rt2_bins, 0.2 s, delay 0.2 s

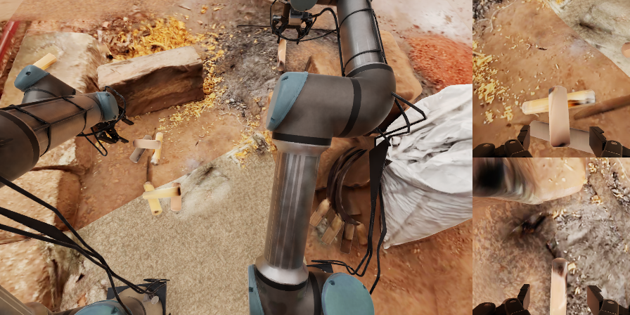R 870 -312 275, 11 -11 -99, 21 97 -9, 69. L 583 318 123, 0 -49 -87, -98 17 -9, 71. Camera 83 2 841, 45 -9 -89, -10 -99 5

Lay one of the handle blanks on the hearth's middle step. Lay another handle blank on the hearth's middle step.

0 128 128 127 128 128 128 52 128 128 128 128 128 128 49
